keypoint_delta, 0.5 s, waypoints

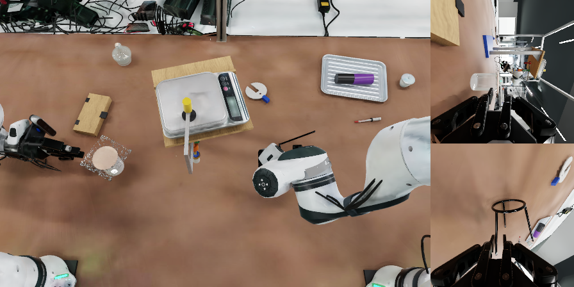R 287 944 362, 50 75 42, -3 -48 88, 24. L -460 918 391, 99 -1 -12, -1 -100 0, 31. Camera 1023, -1 91 42, 100 1 0

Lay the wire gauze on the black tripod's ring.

R497494504501498504501502496 L526504496500507497499498498
